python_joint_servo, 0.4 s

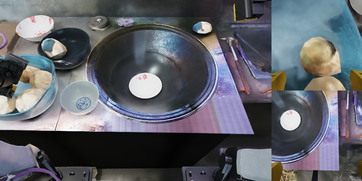R joints -12 76 98 -84 -6 -10, 272 -270 327, 49 1 -87, 0 -100 -1, 93. L joints 35 84 38 -3 15 -36, 319 403 85, 67 16 -73, 70 -46 55, 75. Camera -64 0 544, 57 1 -82, 0 -100 -1
right.servo_j([-0.213, 1.327, 1.713, -1.459, -0.108, -0.180])
right.gripper.move(0.093)
left.servo_j([0.611, 1.469, 0.666, -0.048, 0.261, -0.635])
left.gripper.move(0.075)

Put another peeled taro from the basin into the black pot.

left.servo_j([0.582, 1.589, 0.754, -0.051, 0.254, -0.615])
